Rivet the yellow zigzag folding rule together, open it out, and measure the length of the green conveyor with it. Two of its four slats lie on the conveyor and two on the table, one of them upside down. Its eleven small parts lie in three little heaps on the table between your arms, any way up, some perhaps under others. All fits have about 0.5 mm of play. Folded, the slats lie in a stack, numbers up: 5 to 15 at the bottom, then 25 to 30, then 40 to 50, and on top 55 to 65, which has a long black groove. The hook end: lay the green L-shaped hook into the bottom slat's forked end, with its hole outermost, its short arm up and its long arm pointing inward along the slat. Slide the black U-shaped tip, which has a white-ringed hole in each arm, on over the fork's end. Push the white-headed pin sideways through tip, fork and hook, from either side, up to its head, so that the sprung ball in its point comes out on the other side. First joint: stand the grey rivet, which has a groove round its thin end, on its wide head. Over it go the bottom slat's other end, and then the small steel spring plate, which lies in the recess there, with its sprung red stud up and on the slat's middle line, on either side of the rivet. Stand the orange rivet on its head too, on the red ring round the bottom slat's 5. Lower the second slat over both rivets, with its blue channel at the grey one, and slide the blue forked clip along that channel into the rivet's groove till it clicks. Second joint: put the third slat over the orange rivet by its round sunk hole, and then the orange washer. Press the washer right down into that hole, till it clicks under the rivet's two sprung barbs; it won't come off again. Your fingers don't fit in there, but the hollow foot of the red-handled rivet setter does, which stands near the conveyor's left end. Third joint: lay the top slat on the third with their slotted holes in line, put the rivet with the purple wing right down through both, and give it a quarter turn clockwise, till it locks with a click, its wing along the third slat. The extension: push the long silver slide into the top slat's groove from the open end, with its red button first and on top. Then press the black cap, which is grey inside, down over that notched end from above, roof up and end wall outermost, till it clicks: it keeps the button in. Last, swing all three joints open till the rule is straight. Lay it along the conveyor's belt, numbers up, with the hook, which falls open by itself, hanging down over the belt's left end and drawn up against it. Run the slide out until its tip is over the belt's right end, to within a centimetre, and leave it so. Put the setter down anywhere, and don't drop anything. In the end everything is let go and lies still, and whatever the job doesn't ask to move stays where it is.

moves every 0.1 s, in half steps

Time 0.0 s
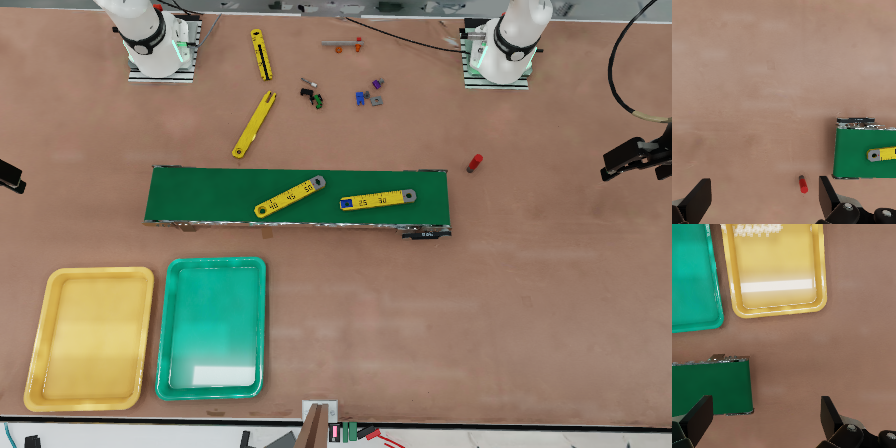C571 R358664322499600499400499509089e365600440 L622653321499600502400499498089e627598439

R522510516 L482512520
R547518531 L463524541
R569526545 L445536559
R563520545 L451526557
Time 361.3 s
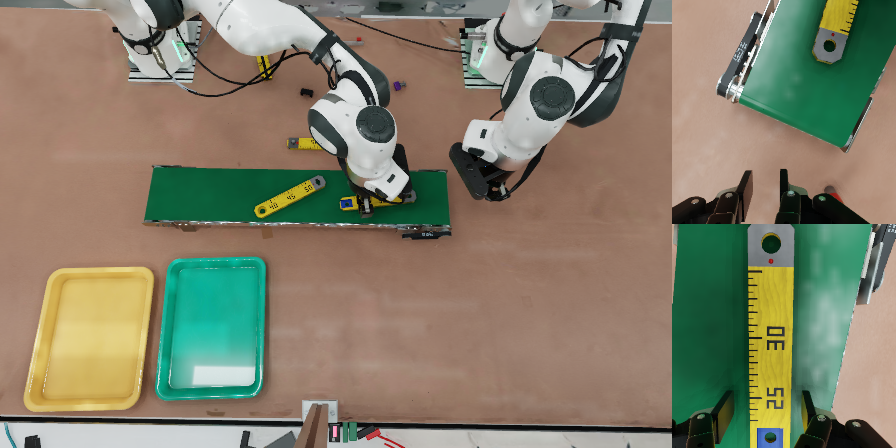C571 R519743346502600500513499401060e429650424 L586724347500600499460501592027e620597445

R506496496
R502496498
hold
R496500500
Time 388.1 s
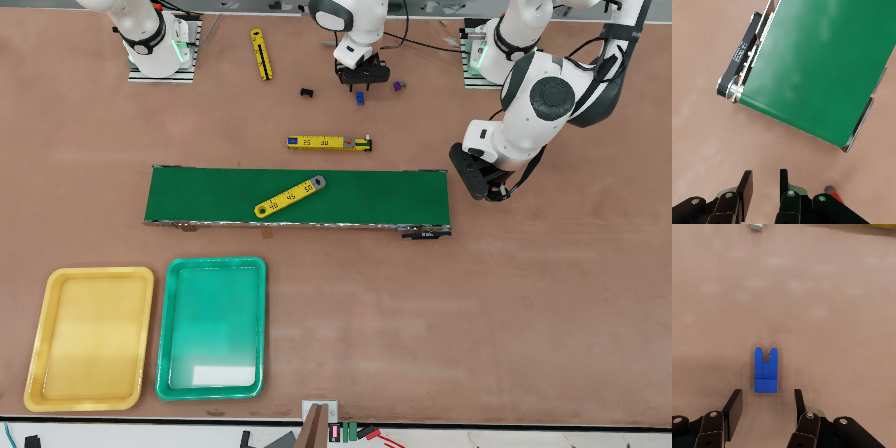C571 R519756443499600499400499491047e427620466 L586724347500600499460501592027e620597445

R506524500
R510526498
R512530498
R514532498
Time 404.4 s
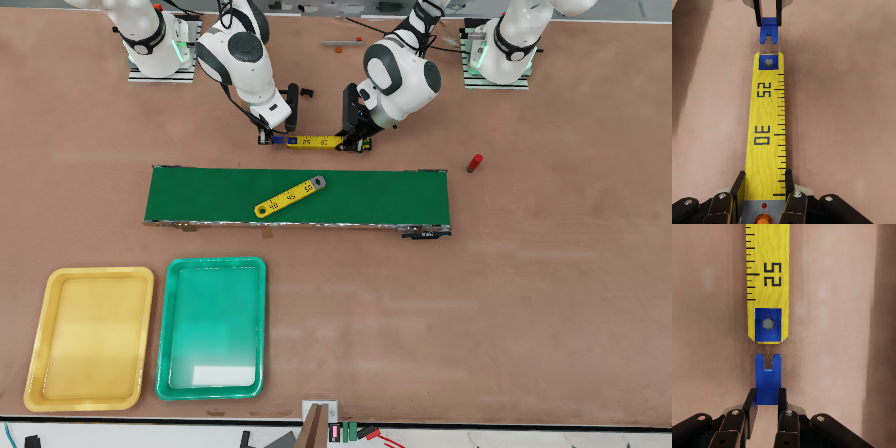C571 R455756399501600499498499400021e397603448 L504760398442582500502501600035e583613442

L500516498
L500516498
L500516498
L500516498
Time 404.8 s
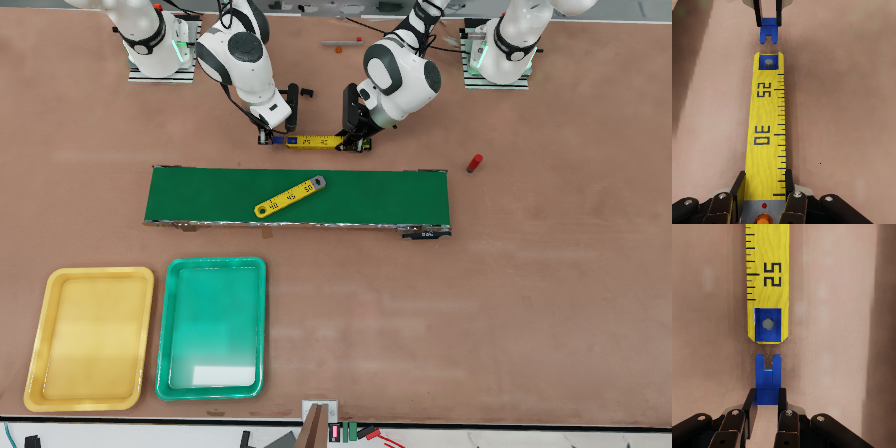C571 R455756399501600499498499400021e397603448 L504760398442582500502501600035e583613442

L500516498
L500516498
L500516498
L500516498
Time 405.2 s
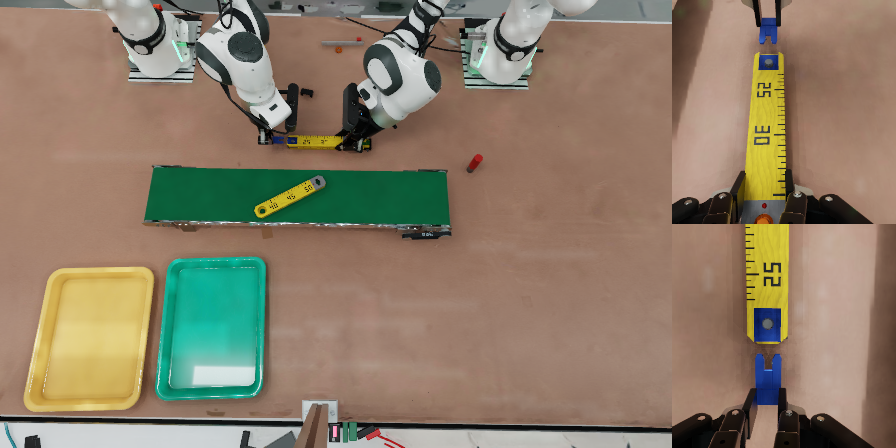C571 R456756399501600499498499400021e397603448 L504760398442582500502501600035e583613442

R504502502 L500516498
R508506502 L500516498
R512508502 L500516498
R514510502 L500516498
R514510502 L500516496
R514512500 L500516496
R512512498 L500516498
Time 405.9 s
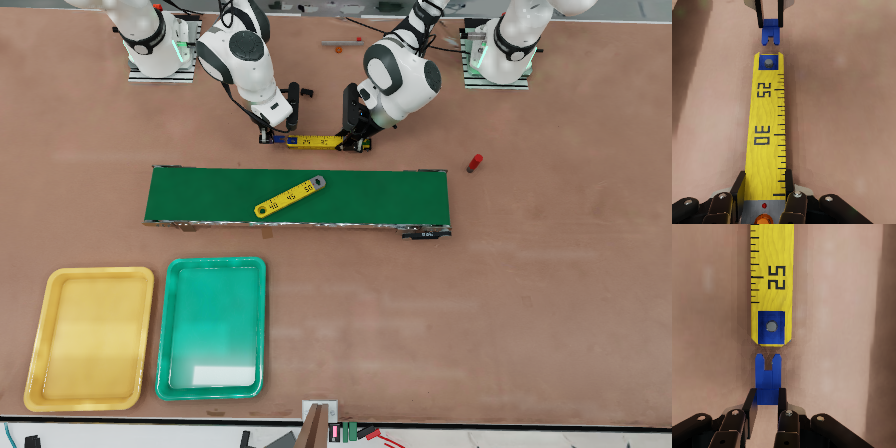C571 R456756399501600499499499400021e397603448 L504760398442582500502501600035e583613442

R512512498 L500516498
R512512498 L500516498
R512512498 L500516498
R510512496 L500516498
R510512496 L500516498
R510510494 L500516498
R508510494 L500516498
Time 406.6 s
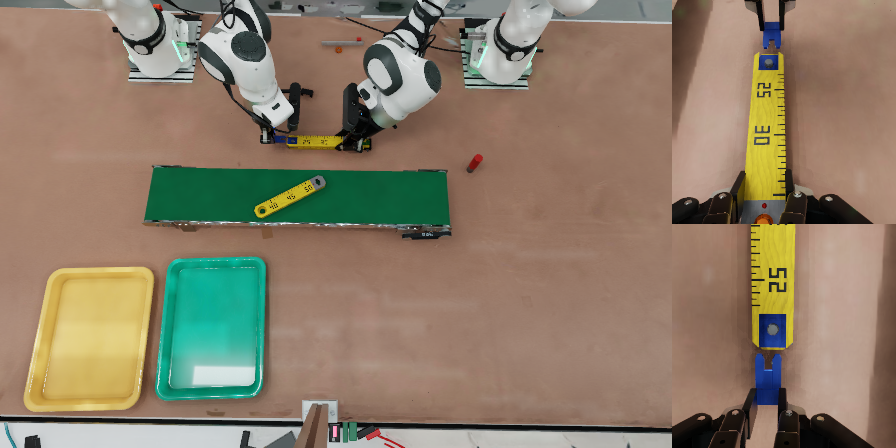C571 R457757400501600500498500400021e398603448 L504760398442582500502501600035e583613442

R506506494 L500516498
R504504496 L500516498
L500516498
L500516498
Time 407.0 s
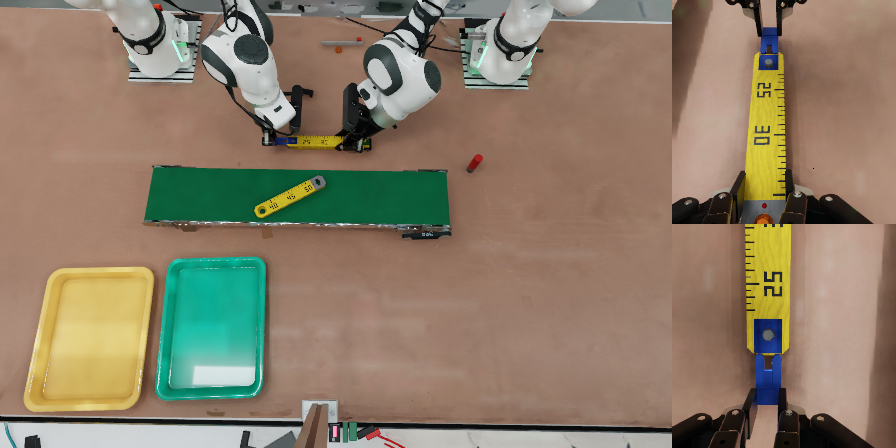C571 R458758399501600499498499400021e399604447 L504760398442582500502501600035e583613442

R500496502 L500516498
R498496502 L500516496
R498496502 L500516498
R498496502 L500516498
R498496502 L500516498
R498496502 L500516498
R498496502 L500516498
R498496502 L500516498
R498496502 L500516496
R498496502 L500516498
R498496502 L500516498
R498496502 L500516498
R498496502 L500516498
R498496502 L500516498
R498496502 L500516498
R498498502 L500516496
R496498502 L500516498
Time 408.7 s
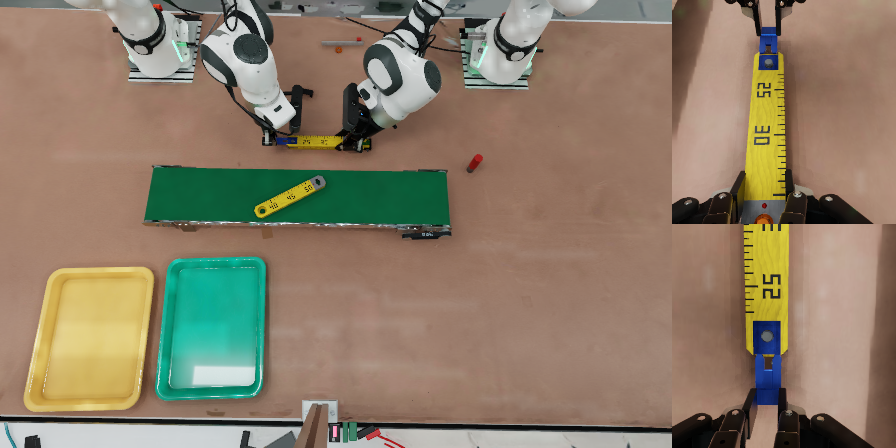C571 R458758399501600499498499400021e399604447 L504760398442581500502501600035e583613442

R496500504 L500516498
R496500504 L500516498
R496500504 L500516498
R498500504 L500516496
L500516498
L500516498
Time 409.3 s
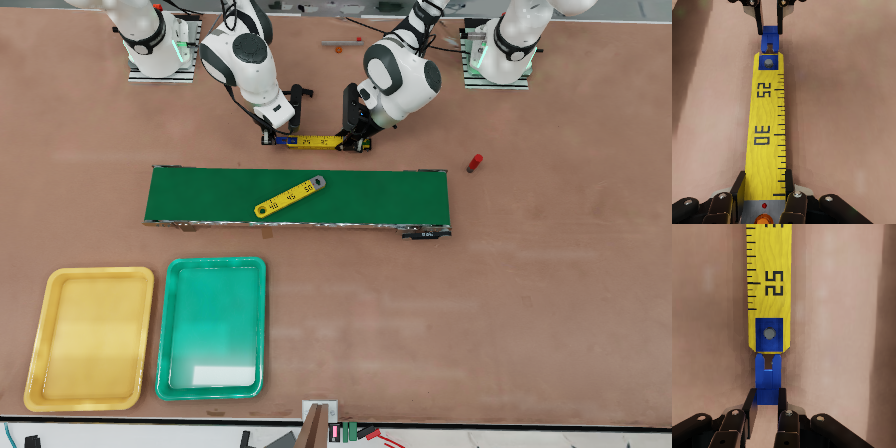C571 R457758399501600499498499400021e399604447 L504760398442581500502502600035e583613442

L500516498
L500516498
L500516498
L500516498
L500516498
L500516498
R500502500 L500516498
L500516498
L500516498
L500516498
L500516498
L500516498
L500516498
L500516498
L500516498
L500516498
R500502498 L500516498
L500516498
L500516498
L500516498
L500516498
L500516498
L500516498
L500516498
L500516498
L500516498
L500516498
L500516498
L500516498
L500516498
L500516498
L500516498
L500516498
L500516498
L500516498
L500516498
L500516498
L500516498
R506502498 L500516498
R510502498 L500516498
R514502498 L500516498
R518502498 L500516498
R520502498 L500516498
R522502498 L500516498
R522502500 L500516498
R520502500 L500516498
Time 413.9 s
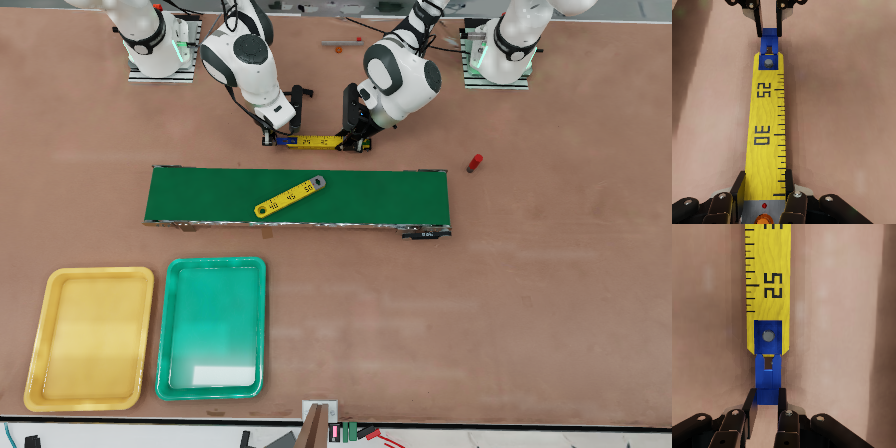C571 R458758399501600499498499400021e399604447 L504760398442581500502502600035e583613442

R520502502 L500516498
R520502502 L500516498
R520502502 L500516498
R516502502 L500516498
R508502500 L500516498
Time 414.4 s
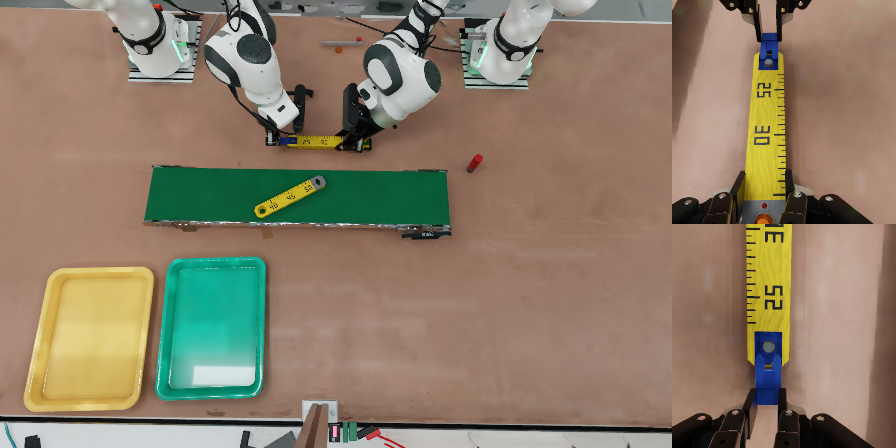C571 R460758399502600499499499400021e400605447 L504760398442581500502502600035e583613442

R502502502 L500516498
R496502502 L500516498
R496502502 L500516498
R496502502 L500516498
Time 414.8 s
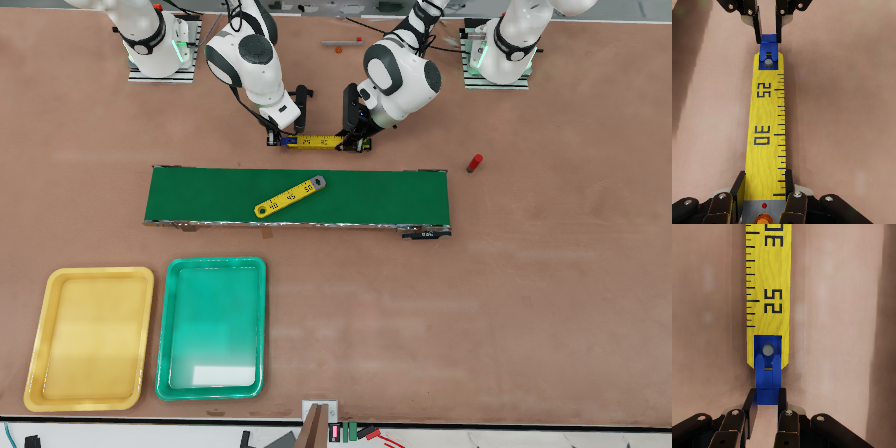C571 R461758399502600499499499400021e400605447 L504760398442581500502502600035e583613442

R496502502 L500516498
R496502502 L500516498
R496502502 L500516498
R496502502 L500516498
R496502502 L500516498
